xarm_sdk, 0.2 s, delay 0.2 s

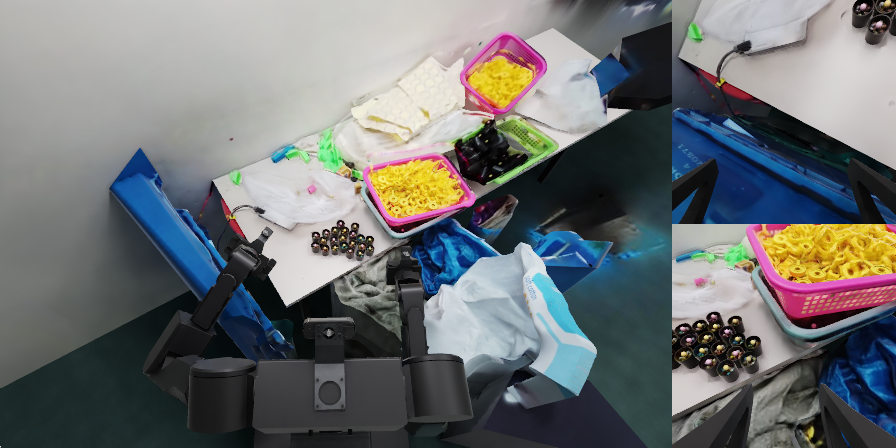R 442 -215 160, 88 5 -46, 5 -100 -1, 49. L 448 231 191, 58 1 -81, -49 -80 -36, 99. Camera -117 -4 1301, 52 -1 -86, -2 -100 1
right.set_servo_cartesian([442.3, -215.3, 159.6, -178.7, -62.4, 1.8])
right.set_gripper_position(417)
left.set_servo_cartesian([447.8, 230.6, 191.0, -156.2, -27.5, -43.0])
left.set_gripper_position(839)

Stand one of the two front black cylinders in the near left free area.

right.set_servo_cartesian([459.4, -173.7, 123.4, -180.8, -46.6, 16.0])
right.set_gripper_position(315)
left.set_servo_cartesian([448.0, 229.0, 193.0, -156.2, -27.5, -43.0])
